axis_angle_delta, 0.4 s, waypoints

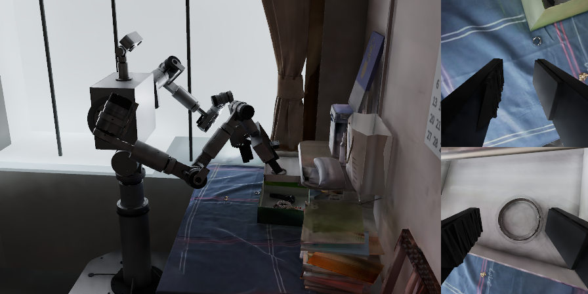R 549 -98 247, 50 29 -81, 15 -96 -24, 71. L 427 221 139, 30 -13 -95, -40 -92 1, 32. Camera 512 -1773 921, -10 93 -34, 99 11 0

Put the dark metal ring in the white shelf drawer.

right position: -4.6 -8.1 3.9; rotation: -0.75 0.07 0.66 9.1; gripper: 7.0
left position: -11.7 -8.9 -4.7; rotation: 0.15 0.23 -0.96 10.9; gripper: 3.3
